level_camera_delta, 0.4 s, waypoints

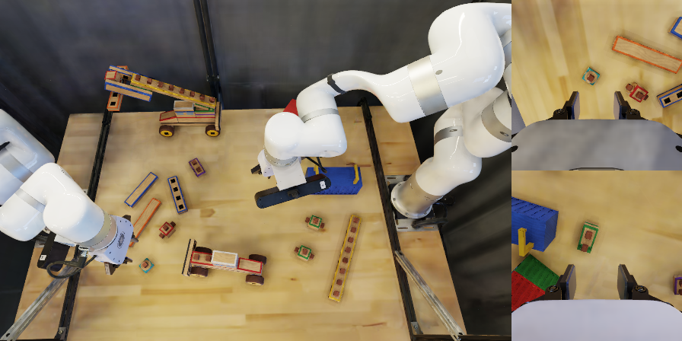R 44 815 400, 0 98 21, -96 6 -28, 49. L -338 833 187, -1 100 0, 14 0 99, 44. Camera 988, -2 90 44, 100 2 0

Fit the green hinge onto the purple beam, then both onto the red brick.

R522619529507536507501 L500500500500500500501
